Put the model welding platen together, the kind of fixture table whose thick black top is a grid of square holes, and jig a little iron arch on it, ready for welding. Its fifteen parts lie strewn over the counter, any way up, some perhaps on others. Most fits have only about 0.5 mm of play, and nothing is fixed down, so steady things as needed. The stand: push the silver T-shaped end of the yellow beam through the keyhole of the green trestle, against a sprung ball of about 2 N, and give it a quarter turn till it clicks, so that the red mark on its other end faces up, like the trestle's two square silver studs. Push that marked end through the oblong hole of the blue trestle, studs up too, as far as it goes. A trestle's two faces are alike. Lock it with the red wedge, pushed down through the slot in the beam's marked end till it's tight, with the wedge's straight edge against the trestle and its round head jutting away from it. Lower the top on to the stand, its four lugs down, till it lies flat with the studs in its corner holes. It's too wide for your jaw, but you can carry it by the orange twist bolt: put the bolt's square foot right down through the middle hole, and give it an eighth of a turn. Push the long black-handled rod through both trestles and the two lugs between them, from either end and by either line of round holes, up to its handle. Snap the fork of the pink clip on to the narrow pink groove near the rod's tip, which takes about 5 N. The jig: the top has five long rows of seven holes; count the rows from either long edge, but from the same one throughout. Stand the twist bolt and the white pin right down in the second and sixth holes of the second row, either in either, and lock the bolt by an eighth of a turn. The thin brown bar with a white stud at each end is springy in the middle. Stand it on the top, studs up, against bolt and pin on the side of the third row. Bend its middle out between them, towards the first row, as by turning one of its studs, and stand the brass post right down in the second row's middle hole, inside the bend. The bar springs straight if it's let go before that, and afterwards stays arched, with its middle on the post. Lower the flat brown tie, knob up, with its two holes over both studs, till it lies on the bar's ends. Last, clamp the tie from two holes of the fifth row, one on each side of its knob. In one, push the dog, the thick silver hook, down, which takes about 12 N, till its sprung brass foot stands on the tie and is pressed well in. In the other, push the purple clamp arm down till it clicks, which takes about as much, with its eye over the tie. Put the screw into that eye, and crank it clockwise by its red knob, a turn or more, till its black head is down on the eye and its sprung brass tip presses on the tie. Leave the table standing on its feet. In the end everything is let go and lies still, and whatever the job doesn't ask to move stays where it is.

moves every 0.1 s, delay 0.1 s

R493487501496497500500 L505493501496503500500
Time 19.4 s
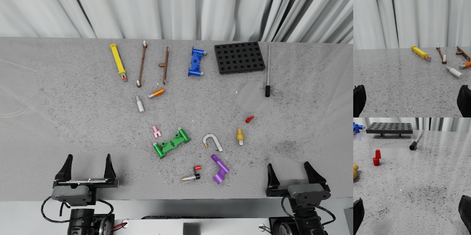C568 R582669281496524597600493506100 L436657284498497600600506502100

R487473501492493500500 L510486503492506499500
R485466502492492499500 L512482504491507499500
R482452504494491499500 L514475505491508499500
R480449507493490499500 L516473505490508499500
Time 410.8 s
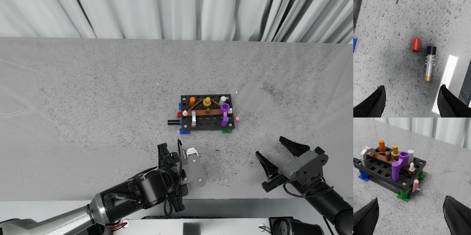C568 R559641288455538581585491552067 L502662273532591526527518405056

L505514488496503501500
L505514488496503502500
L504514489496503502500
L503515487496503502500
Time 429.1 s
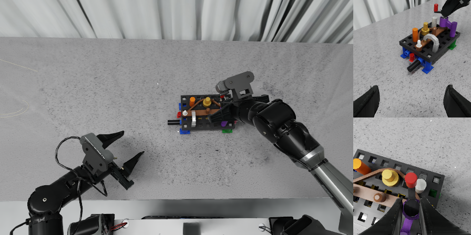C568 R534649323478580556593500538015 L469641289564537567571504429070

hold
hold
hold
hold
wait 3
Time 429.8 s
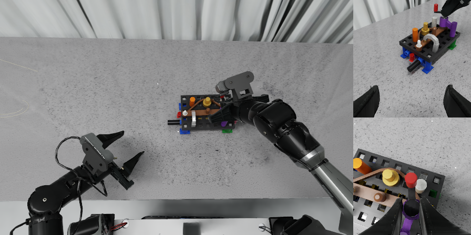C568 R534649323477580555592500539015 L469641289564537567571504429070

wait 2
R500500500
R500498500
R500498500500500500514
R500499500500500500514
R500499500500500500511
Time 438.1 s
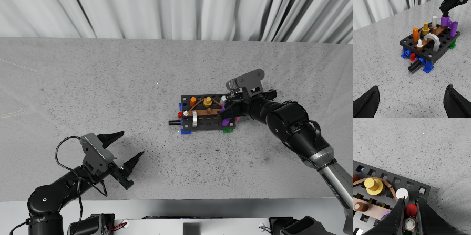C568 R540649327473574562591499541011 L469641289564537567571504429070

R501505496
R501505496
R501505496
R501505496
R501504497
R501504497
R500504497
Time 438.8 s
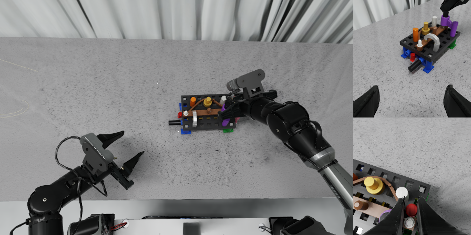C568 R540649327473574561591499541011 L469641289564537567571504429070

R500504498
R500503498
R500503498
R500503498
R500503499
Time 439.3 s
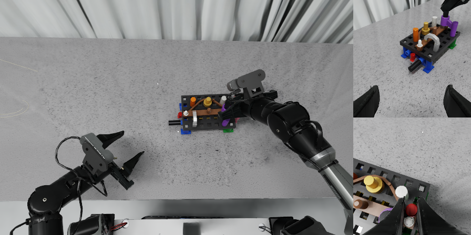C568 R541649327473575561591499541011 L469641289564537567571504429070

R499503499
R499502499
R499502500
R499502500
R499502500
R499502500
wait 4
R500499501501500500491
R500497501
R500497501501500500523
R500497501501500500523
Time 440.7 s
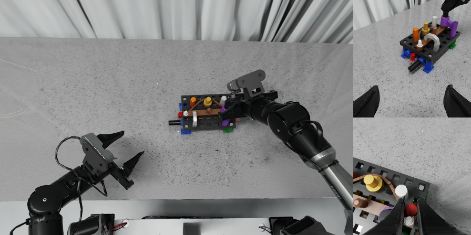C568 R541650326473575560591499541016 L469641289564537567571504429070

R500497502502500501516
R498493505504500502500
R498493505504500501500
R498493504504500501500
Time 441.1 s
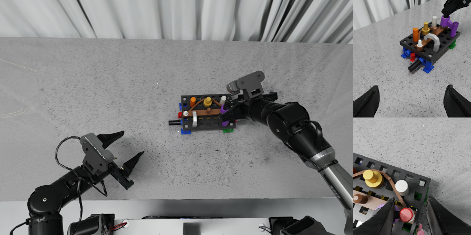C568 R541650326474577559591499542031 L469641289564537567571504429070

R498494504503500501500
R501488499503500502500
R504482492
R510477484
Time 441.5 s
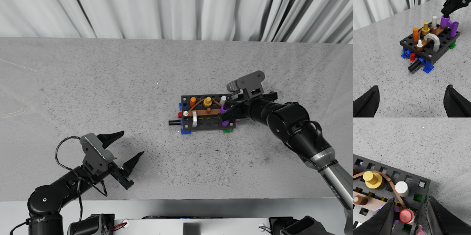C568 R541649326473575560591499541031 L469641289564537567571504429070

R515475477
R522482470501497501508
R528489466501496502508
R525495471500495502500
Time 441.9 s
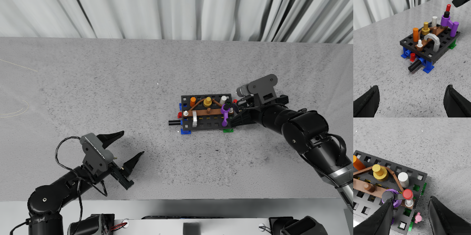C568 R546642317470573562590500543039 L469641289564537567571504429070

R522498470502495504509
R520499467504494505509
R519501466505494505505
R515500466508494506509
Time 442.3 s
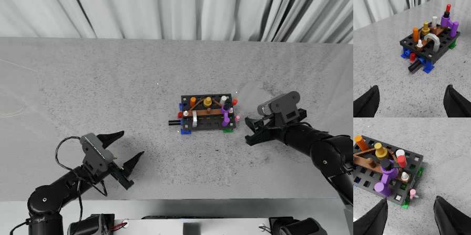C568 R554641306464568563588502548048 L469641289564537567571504429070

R511502468510495506509
R507503472509495506500
R504502478510496505508
R501502483510497505508
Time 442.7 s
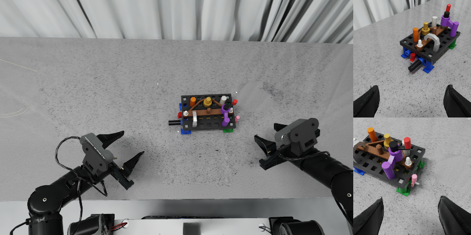C568 R559641296459558570586498552060 L469641289564537567571504429070

R499503485508498505500
R498502489506498505500
R497501495503499505500
R496502496503499505505
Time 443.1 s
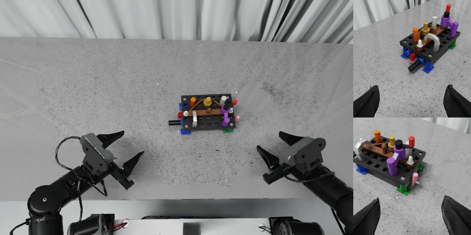C568 R560641291458548576585492552064 L469641289564537567571504429070

R496503495504499505505
R497503495505499505500
R497502497505499505500
R496501498504499505500
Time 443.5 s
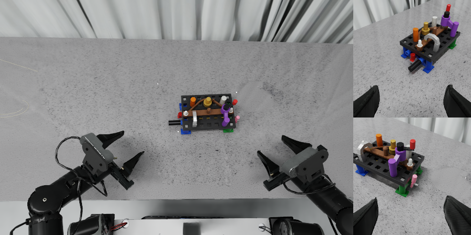C568 R560641288458541581585487551068 L469641289564537567571504429070

R494501498502498505500
R494502500499498505500
R494501502498498506500
R494501502497498506500
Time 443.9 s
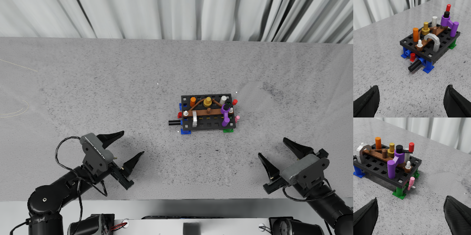C568 R561641287459537583585483550068 L469641289564537567571504429070

R493502502496498506500
R492502501495497506500
R493503501496498505500
R495502501497498504500
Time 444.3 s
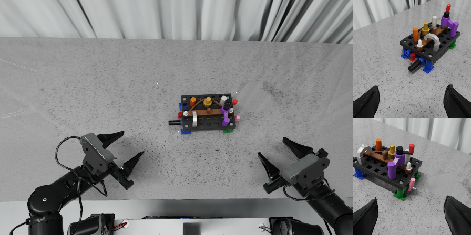C568 R560641287457537582585487551068 L469641289564537567571504429070

R498500501498499503500
R499500501
hold
hold
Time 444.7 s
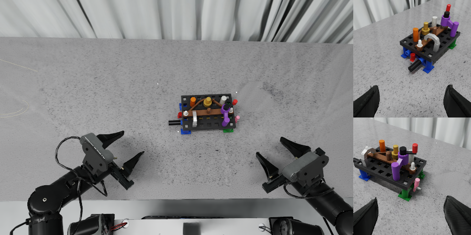C568 R559642288455538581585491552068 L469641289564537567571504429070

hold
hold
hold
hold
hold
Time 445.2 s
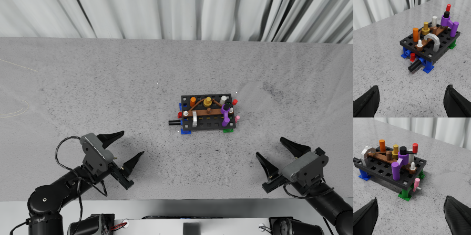C568 R559642288455538581585490552068 L469641289564537567571504429070

hold
hold
hold
hold
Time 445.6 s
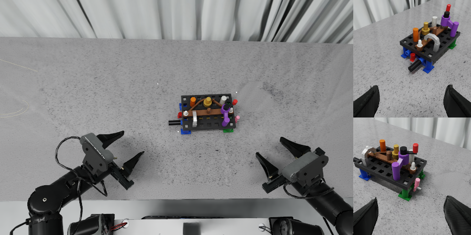C568 R559642288455538581585490552068 L469641289564537567571504429070

hold
hold
hold
hold
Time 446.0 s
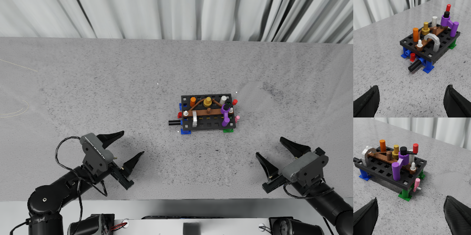C568 R559641288455538581585490552068 L469641289564537567571504429070

done
